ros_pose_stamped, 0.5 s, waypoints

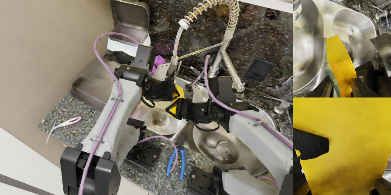R 148 70 301, 2 77 -64, 50 -56 -66, 59. L 183 93 342, 52 -51 -68, -1 -81 59, 18. Camera -200 -4 876, 51 27 -82, 47 -88 0
right_pose: {position: {x: 0.1476, y: 0.0700, z: 0.3010}, orientation: {x: -0.875, y: -0.230, z: -0.120, w: 0.409}}
right_gripper: {position: 0.0587}
left_pose: {position: {x: 0.1826, y: 0.0930, z: 0.3420}, orientation: {x: 0.914, y: 0.079, z: 0.260, w: 0.300}}
left_gripper: {position: 0.0181}

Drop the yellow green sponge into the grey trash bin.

right_pose: {position: {x: 0.1480, y: 0.0741, z: 0.3073}, orientation: {x: -0.866, y: -0.239, z: -0.126, w: 0.421}}
right_gripper: {position: 0.0894}
left_pose: {position: {x: 0.1836, y: 0.0913, z: 0.3417}, orientation: {x: 0.911, y: 0.084, z: 0.257, w: 0.310}}
left_gripper: {position: 0.0000}
